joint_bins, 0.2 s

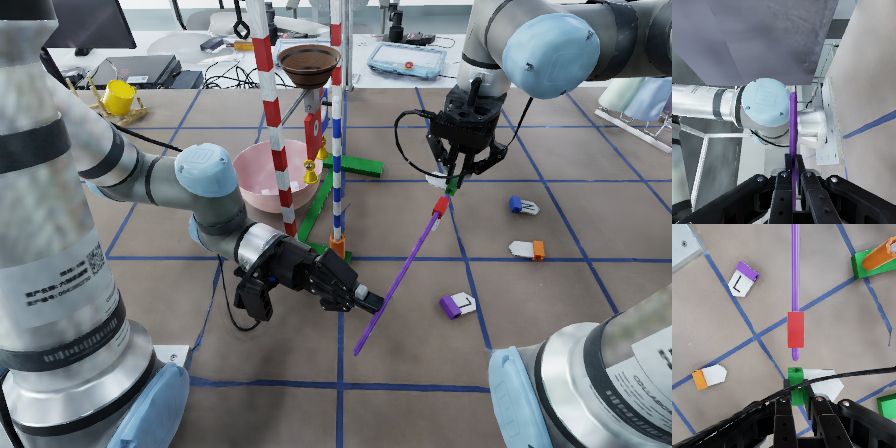R joints 95 -98 125 -118 -90 215, 379 -207 151, -1 0 -100, 50 87 -1, 16. L joints -101 -107 -137 -115 19 -90, 131 -47 133, -50 -87 1, 0 0 -100, 7. Camera -133 -7 579, 68 2 -73, 2 -100 -2

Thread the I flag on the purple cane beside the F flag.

130 126 130 128 128 130 0 128 128 128 128 128 128 0
